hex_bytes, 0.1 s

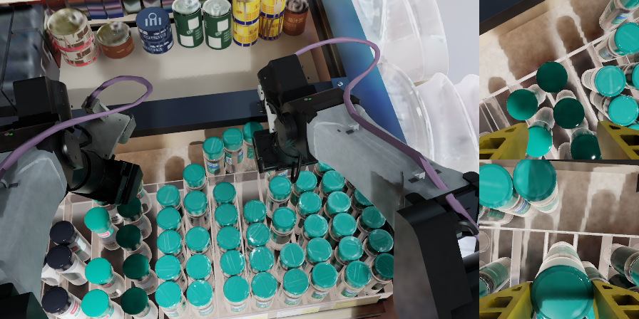R 70 638 383, -8 93 35, 97 0 23, 41. L -199 593 315, 12 91 39, 95 0 -30, 50. Camera 801, 0 86 51, 100 0 0

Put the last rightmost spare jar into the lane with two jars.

7F3800823800800800B5380080080080080080079E
